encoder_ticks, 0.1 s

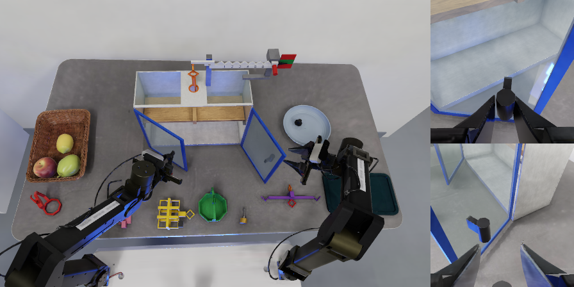R joints -29 97 72 -61 -61 -90, 344 -317 166, 42 75 -51, 88 -48 2, 40. L joints -34 82 40 12 -7 -2, 352 86 138, 76 -39 -52, -46 -89 0, 17. Camera 7 -18 1002, 42 -6 -91, -3 -100 5
1718,3148,2863,1352,1357,1028,40,1659,2978,2503,2187,1971,2025,17

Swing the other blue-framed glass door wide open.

1719,3149,2861,1337,1348,1029,41,1730,2895,2446,2161,2105,2104,9
